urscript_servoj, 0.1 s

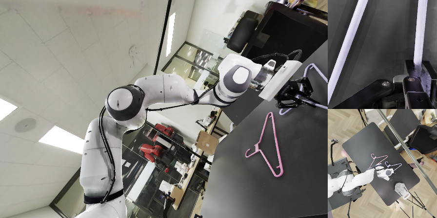R joints -24 52 -1 -93 2 144 -50, 605 -283 21, -3 1 -100, -39 92 2, 7. Camera 24 -481 378, 68 71 19, 47 -23 -85
servoj([-0.4164, 0.9137, -0.0230, -1.6216, 0.0339, 2.5074, -0.8708])
rq_move(235)

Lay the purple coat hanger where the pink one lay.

servoj([-0.4259, 0.9293, -0.0120, -1.6122, 0.0417, 2.5439, -0.8733])
rq_move(255)
